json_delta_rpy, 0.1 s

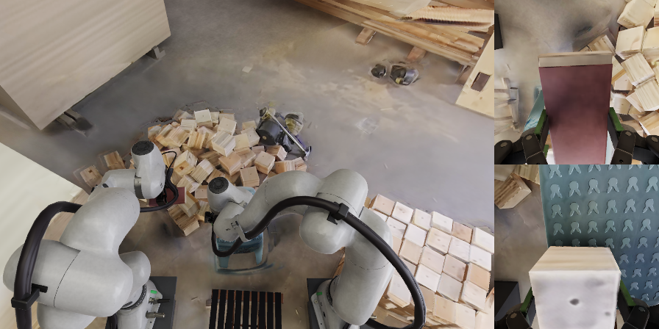R 292 64 46, 0 0 -100, 11 -99 0, 90. L 357 298 164, 0 0 -100, 99 11 0, 71. Camera -180 -15 1244, 54 -1 -84, 0 -100 2

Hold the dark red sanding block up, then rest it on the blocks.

{"right": {"position": {"x": 0.5, "y": -2.0, "z": 12.0}}, "left": {"grip": 0.34}}
